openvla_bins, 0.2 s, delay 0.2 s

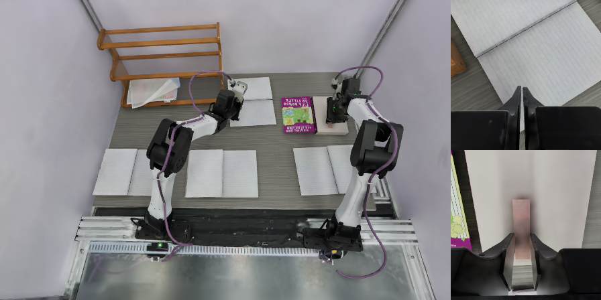R 457 -130 1076, 6 -3 100, 100 3 -6, 17. L 55 -179 1089, 44 -44 78, 87 41 -26, 0. Camera 949, -5 -47 -88

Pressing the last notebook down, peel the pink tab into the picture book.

128 129 128 128 127 128 37 128 128 128 128 128 128 0
